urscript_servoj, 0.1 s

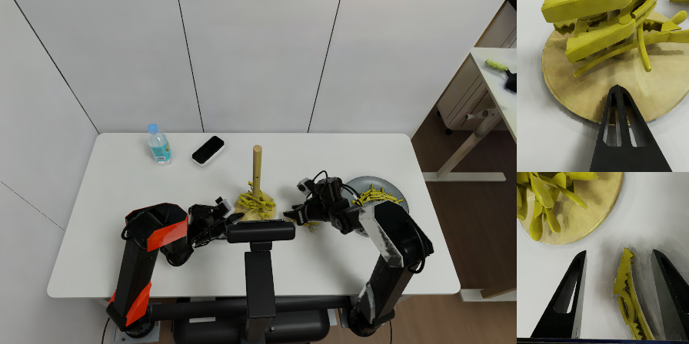R joints 24 99 -36 -19 28 1, 293 -124 29, 34 68 -65, 62 -68 -39, 45. L joints -43 118 -18 -82 -12 8, 285 37 15, 54 -76 -37, -82 -57 -2, 0. Camera -151 5 953, 54 -2 -84, -1 -100 2
servoj([0.4218, 1.7231, -0.6285, -0.3260, 0.4942, 0.0107]) # right
rq_move(134) # right
servoj([-0.7568, 2.0611, -0.3098, -1.4398, -0.2063, 0.1374]) # left
rq_move(255) # left

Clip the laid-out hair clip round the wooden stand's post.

servoj([0.4210, 1.7174, -0.6294, -0.3331, 0.4906, 0.0078]) # right
rq_move(132) # right
servoj([-0.7544, 2.0842, -0.2981, -1.3989, -0.2052, 0.1392]) # left
